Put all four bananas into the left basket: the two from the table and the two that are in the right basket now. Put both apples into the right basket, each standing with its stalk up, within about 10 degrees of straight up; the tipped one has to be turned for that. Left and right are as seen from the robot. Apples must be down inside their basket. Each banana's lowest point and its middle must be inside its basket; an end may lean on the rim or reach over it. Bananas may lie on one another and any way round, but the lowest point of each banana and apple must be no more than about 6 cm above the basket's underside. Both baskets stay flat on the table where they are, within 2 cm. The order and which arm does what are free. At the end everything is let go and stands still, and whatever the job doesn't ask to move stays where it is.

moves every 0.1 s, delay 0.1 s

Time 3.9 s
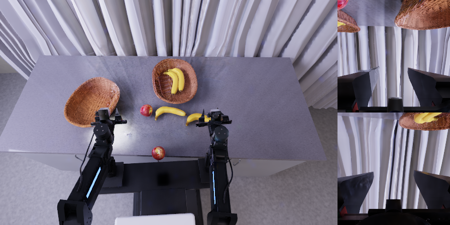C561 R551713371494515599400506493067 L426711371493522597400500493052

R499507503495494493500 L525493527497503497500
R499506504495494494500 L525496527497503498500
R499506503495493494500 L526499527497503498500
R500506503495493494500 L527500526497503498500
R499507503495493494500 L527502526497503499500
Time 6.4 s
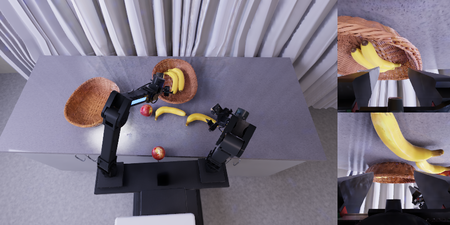C561 R556743376450561561424504435067 L487742424515572568402501521052

R497508499498495505500 L516511509495502501500
R498508500497495505500 L518511513495502501500
R498508500497495505500 L519512512495502501500
R497504499498496505500 L512509506496501501500
R496503499498497505500 L510507505497501501500
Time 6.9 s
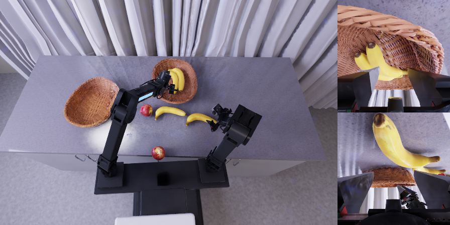C561 R557748377443562554430498429067 L494747429515578561403501524052

R497504499498497505500 L511507507497501501500
R497504499498497505500 L511508506497501500500
R497503499498498505500 L509508504497501500500
R496502499499498504500 L508506504
R496502498499498504500 L508506504498501500500
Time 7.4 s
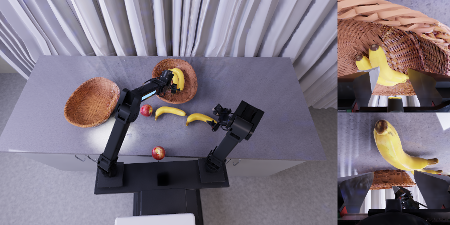C561 R557750377440562550432494427067 L497750431515581557403501525052

R497502499499498505500 L509506505
R497502499498499505500 L508506504498501501500
R496501498499499504500 L506504503
R496500498499499503500 L504502501
R496499498499500503500 L504501502
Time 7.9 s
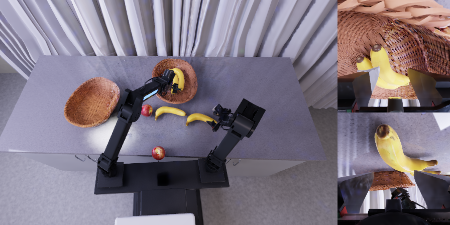C561 R557751377438562549434493425067 L499752433515582555403500526052

R496499499499500504500 L504501502
R496499499499500504500 L504501502
R496499498499500503500 L504502502
R497499499 L502501501
hold
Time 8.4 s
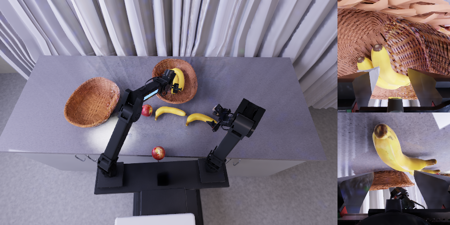C561 R557751377437561548434491425067 L500752433515582555403500526052

hold
hold
hold
hold
R502508501498497504500 L507508504501501500500
R503516504497494507500 L513515507501502499500
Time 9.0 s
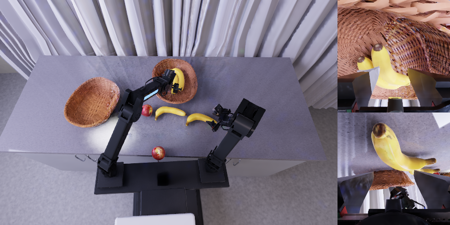C561 R557752377436560547435489425067 L500753434515582555403500526052

R503520504494490507500 L515520506497502501500
R502520504493488507500 L514521506493502503500
R499516500494491505500 L505523500491502504500
R496514497495493503500 L499522496491501504500
R495510498497496501500 L500513499496501502500
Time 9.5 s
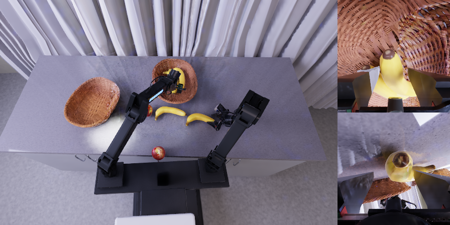C561 R558760379424556533446475420067 L507761437516585550404501529052

R496509498 L499509501
R498506498499499499460 L498506501499500501460
R499504498499499499460 L498506499499500501460
R499503498499499498460 L497506497498500501461
R500503498499499498462 L497506497498500501463
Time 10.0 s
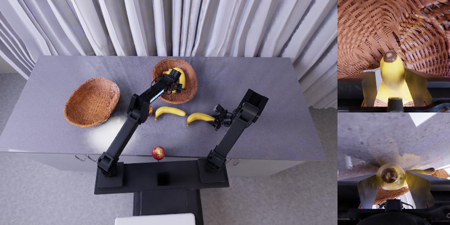C561 R557762379423556531448473419038 L507762438516586549404501529037

R500503498499499498463 L497506497498500501463
R500503498499499499464 L497506497498500501464
R500503498 L498506497
R500502498 L497493495
R500502498 L496480494
R504490498 L496467493
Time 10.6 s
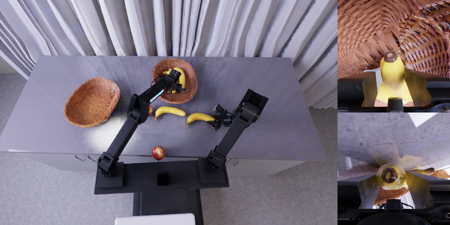C561 R557762379423556531448473419038 L506762437515587547404501529036

R509478498 L499456496
R508474499 L502463502504500498490
R505478501 L503478504504500498490
R502484501 L502490504
R502486502 L502491504
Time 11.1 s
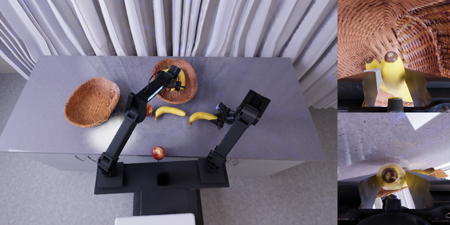C561 R560756378424558528449473419038 L505752434515588545404501529036

R502487502 L503490505503500499490
R502488502 L502490505503500499490
R502488502 L502491504
R503487503 L501495503
R502490503 L500497502
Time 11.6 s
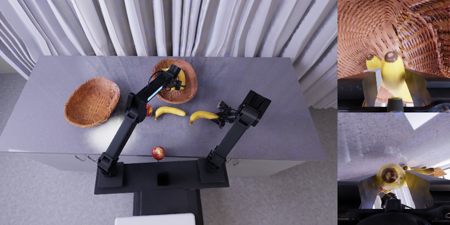C561 R560752378424558528449473418037 L506751435515587546404501529036

R501493503 L500498501
R500494503
R500495503
R500495503
R500495503
R500495503
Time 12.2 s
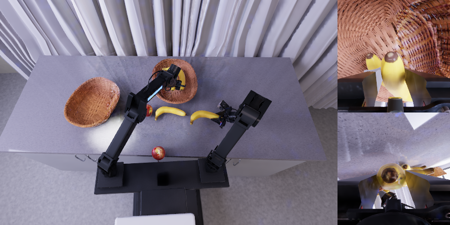C561 R561751378424558528449473418037 L506750435515587547404501529036

R499496503
R499497502
R500499501
hold
hold
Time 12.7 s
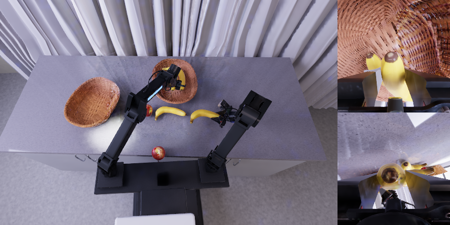C561 R561750378423557530449473418037 L506750435515587547404501529036

hold
R496495501499499499490 L493492499
R493490503498498498490 L485484498
R490488504498498497490 L477480498501502500490
R489490504496498497490 L470483499501503500490
R486493504496498496490 L467488497501503500490
R483494504495497496490 L468490494500503500490
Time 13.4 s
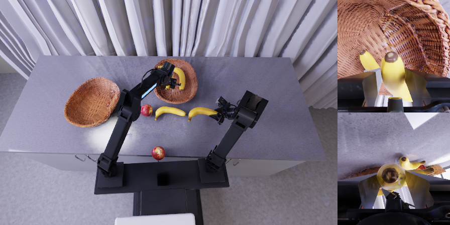C561 R557745380424559527450473417037 L496743433515587547405499531036

R483494505496497495490 L470490493500504499490
R483495506496498495490 L471491492500504499490
R484495507497499494490 L470493491500504500490
R483496506497499494490 L469495490500504500490
R483497506497499495490 L469495490500504499490
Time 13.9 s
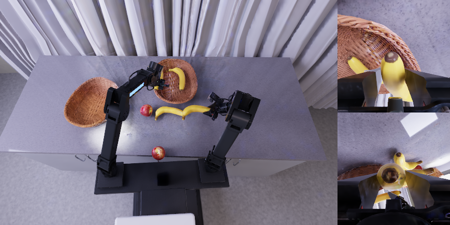C561 R547741383427565520453472416037 L480739428516587547406498535036

R484497506498499495490 L470495490500504499490
R484497506498499494490 L469496490500504499490
R483497507499499494490 L469497490500504499490
R483497508499500494490 L469497490499504499490
R484496508499500495490 L470497490499504499490
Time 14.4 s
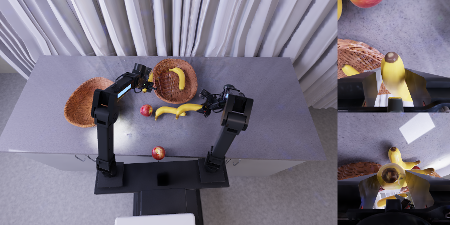C561 R538738385430570516454473416037 L463736422518587546408498539036

R484496508500500495490 L470497489500504499490
R484496510501500494490 L469498488500504499490
R483496511502501494490 L470498489499504499490
R483495511502501495490 L470498489499504498490
R484495512502501495490 L470500487499505498490
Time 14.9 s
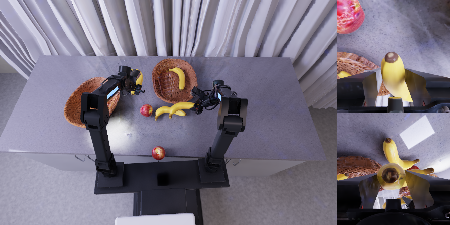C561 R528736386434574513454475415037 L447735417519587545409498542036

R484496512502501495490 L470500487499505498490
R484496512503502496490 L470500488499505498490
R483495513503502496490 L470500487499504498490
R483494514503502496490 L471501486499504498490
R482495513504502496490 L471502487499505498490
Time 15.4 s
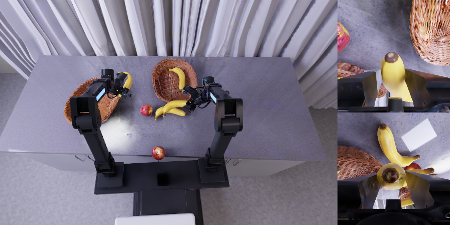C561 R519735389438577514453477415037 L430735411521587544411498545036

R483496513504503497490 L471502488499505498490
R483496514504503497490 L472503487499505498490
R483495515505503498490 L472504487499504498490
R482496515505503498490 L472505487499504497490
R482496515505503498490 L472506488499504497490
